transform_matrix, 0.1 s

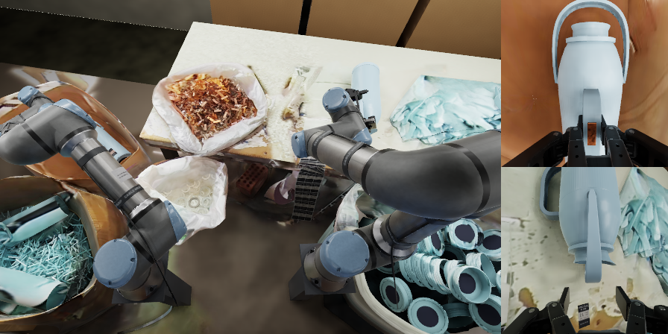R 468 -488 116, 20 -56 -80, -21 -83 52, 64. L 698 724 -151, 6 -26 -96, 74 -64 22, 23. Camera -169 -45 998, 49 -2 -87, -4 -100 0
right matrix: 0.956 -0.212 0.201 0.468 -0.066 -0.826 -0.560 -0.488 0.284 0.522 -0.804 0.116; gripper: 0.064
left matrix: 0.670 0.740 0.060 0.698 0.725 -0.636 -0.265 0.724 -0.158 0.221 -0.963 -0.151; gripper: 0.023

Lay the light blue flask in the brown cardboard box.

right matrix: 0.956 -0.212 0.201 0.468 -0.065 -0.826 -0.559 -0.489 0.285 0.522 -0.804 0.115
left matrix: 0.670 0.740 0.061 0.698 0.726 -0.635 -0.263 0.724 -0.156 0.221 -0.963 -0.146; gripper: 0.000
